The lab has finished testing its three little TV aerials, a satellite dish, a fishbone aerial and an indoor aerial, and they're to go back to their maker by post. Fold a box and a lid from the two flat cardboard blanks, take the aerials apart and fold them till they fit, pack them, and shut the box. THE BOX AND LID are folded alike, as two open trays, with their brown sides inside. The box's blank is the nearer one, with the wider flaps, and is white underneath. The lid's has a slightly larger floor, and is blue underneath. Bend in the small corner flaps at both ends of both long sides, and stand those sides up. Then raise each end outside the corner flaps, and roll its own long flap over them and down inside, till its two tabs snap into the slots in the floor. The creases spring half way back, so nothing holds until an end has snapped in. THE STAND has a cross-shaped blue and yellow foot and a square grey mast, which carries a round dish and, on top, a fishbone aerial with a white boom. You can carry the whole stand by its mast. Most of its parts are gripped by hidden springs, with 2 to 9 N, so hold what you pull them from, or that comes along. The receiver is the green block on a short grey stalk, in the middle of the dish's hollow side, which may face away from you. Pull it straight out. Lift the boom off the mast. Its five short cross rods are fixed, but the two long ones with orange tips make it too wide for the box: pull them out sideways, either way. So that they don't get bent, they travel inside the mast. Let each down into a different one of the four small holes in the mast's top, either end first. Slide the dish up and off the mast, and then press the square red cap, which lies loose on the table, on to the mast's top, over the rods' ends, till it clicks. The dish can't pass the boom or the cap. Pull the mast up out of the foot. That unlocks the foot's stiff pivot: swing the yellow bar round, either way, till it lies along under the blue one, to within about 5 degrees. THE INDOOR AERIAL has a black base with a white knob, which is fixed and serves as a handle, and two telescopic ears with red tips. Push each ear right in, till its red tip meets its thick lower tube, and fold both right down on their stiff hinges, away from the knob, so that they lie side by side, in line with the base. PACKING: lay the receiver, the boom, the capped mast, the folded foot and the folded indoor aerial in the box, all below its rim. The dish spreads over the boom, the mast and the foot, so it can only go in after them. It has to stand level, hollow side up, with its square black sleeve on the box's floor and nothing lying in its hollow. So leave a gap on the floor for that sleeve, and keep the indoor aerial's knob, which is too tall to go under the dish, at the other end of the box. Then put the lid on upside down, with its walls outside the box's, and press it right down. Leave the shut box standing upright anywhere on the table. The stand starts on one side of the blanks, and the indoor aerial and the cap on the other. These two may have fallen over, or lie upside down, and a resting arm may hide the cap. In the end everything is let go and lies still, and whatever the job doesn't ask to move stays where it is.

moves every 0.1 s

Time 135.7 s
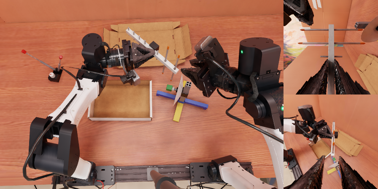C571 R531627316436554554566502575031 L509644337599500516500600499014

R500483493504500502500
R500483493504500502500
R500483493504500502500
R500483493504500502500
R500483493504500502500
R500486493503500502500
R500491494
R500494495
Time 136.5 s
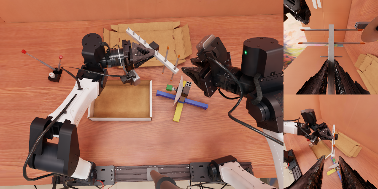C571 R530624315435552556566501575031 L509644337599500516500600499014

R500496496
R500496497
R500496497
R500496497
R501497497
R501497497
R500497498
R500498499
R500498499
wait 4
R495503504
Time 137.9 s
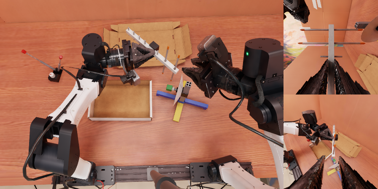C571 R530623315435551556566501575031 L509644337599500516500600499014

R490507510
R488510515
R490516517
R492521516497502499500
R495519512497502498500
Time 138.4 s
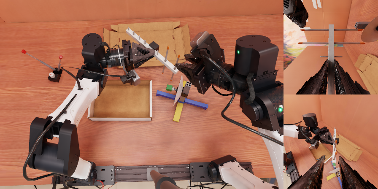C571 R526623318433549557565499576031 L509644337599500516500600499014

R496518511496502498500
R496517512497502498500
R495517513497501499500
R494517512497501499500
R494518511497501499500
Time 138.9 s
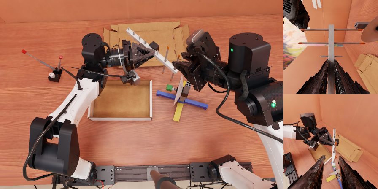C571 R524624320434549557565500576031 L509644337599500516500600499014

R495518510497501498500
R498517508497501498500
R499516508497501498500
R499515507497501499500
R499515507497501499500
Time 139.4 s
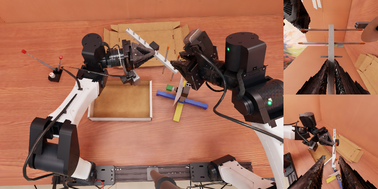C571 R523625321434549557565500576031 L509644337599500516500600499014

R500514506497501498500
R500514506497501498500
R500514506497501498500
R500514505498501498500
R500513505
R499513505497501499500
R499513505
R499513505
